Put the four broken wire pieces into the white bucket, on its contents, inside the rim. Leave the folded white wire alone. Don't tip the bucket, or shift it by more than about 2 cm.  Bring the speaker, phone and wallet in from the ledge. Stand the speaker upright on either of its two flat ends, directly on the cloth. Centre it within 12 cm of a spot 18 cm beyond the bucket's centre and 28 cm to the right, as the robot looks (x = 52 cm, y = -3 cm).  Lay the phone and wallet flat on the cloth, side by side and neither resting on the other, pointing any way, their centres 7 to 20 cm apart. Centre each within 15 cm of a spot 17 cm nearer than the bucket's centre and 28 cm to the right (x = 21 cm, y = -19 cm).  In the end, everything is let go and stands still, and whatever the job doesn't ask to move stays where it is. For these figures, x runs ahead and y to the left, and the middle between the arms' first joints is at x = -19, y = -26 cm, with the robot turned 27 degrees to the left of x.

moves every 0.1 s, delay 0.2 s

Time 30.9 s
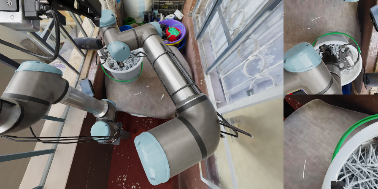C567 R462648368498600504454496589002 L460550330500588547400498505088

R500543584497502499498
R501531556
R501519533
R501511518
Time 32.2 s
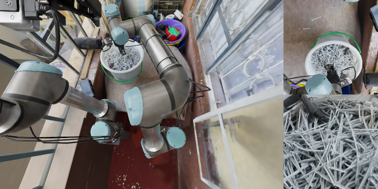C567 R461662400500600500457500590002 L460550330500588547400498505088

R500499500500500500512
hold
hold
hold
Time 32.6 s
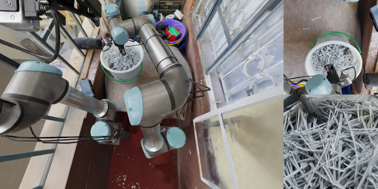C567 R461662400500600500457500590014 L460550330500588547400498505088

R503497496
R511488485
R523475467500501500500
R537462445500502500500
R550452422
R561447401500503500500
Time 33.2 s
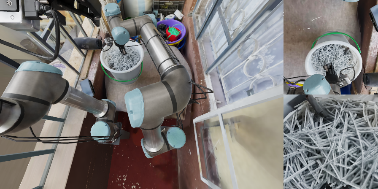C567 R463660397500600500457500590014 L460550330500588547400498505088

R550459417
R554463404500503500500
R556470392500503500500
R545479411
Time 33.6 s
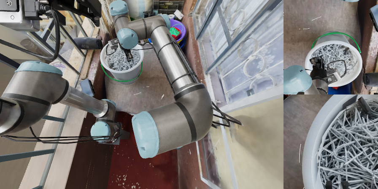C567 R476648378500600500459500591014 L460550330500588547400498505088

R548485398500503500500
R548494391500503500500
R548502382500503500500
R537505407
